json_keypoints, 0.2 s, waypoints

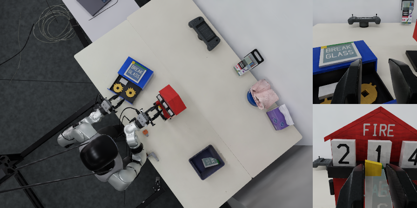R 339 23 268, 99 0 16, 0 -100 3, 21. L 226 202 142, 100 1 -2, 1 -100 0, 27. Camera 229 -99 1504, 9 12 -99, 80 -60 0
{"right": {"points": [220.2, 22.8, 248.9, 338.6, 43.7, 267.6, 338.6, 2.9, 268.6]}, "left": {"points": [105.8, 200.0, 143.9, 226.0, 178.1, 141.4, 225.5, 225.0, 141.6]}}

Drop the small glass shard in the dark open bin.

{"right": {"points": [217.4, -17.2, 254.9, 335.2, 0.5, 275.1, 335.9, -27.0, 276.4]}, "left": {"points": [105.8, 200.0, 143.9, 226.1, 177.6, 141.4, 225.5, 225.2, 141.5]}}
